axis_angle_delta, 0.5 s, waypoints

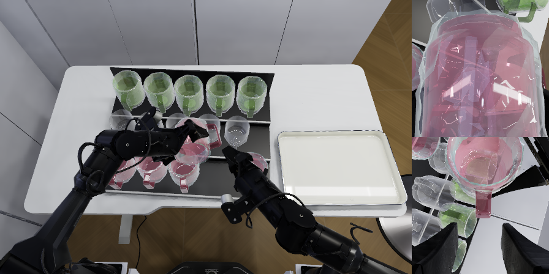R 251 -46 280, 79 49 -37, 23 31 92, 38. L 313 51 234, 37 -59 -71, 26 -67 69, 85. Camera -7 -7 881, 46 3 -89, 2 -100 -2

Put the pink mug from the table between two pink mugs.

right position: 4.8 2.8 -1.9; rotation: 0.66 -0.50 -0.56 0.1; gripper: 3.9
left position: 0.0 0.0 -0.1; rotation: 0.81 0.56 -0.15 0.1; gripper: 4.4
